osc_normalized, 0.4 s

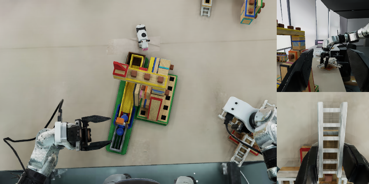R 261 -295 26, 17 22 -96, 82 -58 1, 31. L 212 80 206, 6 -91 42, -100 -7 -1, 51. Camera 78 5 928, 31 -1 -95, -2 -100 0

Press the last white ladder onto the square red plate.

[-0.010, -0.001, -0.036, 0.003, 0.012, -0.010, 1.00, 0.000, 0.000, 0.000, 0.000, 0.000, 0.000, -0.25]
